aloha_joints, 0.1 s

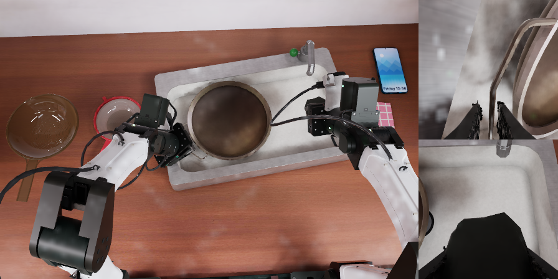R joints 1 83 55 -21 -4 -5, 391 -237 158, 65 7 -75, 11 -99 0, 47. L joints -16 104 58 -24 25 -48, 344 80 50, 19 -50 -85, 42 -74 53, 10. Camera 19 34 909, 38 -1 -93, -4 -100 -1
[-0.282, 1.808, 1.021, -0.425, 0.436, -0.839, 0.12, 0.010, 1.454, 0.967, -0.374, -0.065, -0.083, 0.54]

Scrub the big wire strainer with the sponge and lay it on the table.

[-0.277, 1.801, 1.026, -0.420, 0.442, -0.836, 0.00, 0.010, 1.454, 0.967, -0.374, -0.065, -0.083, 0.06]
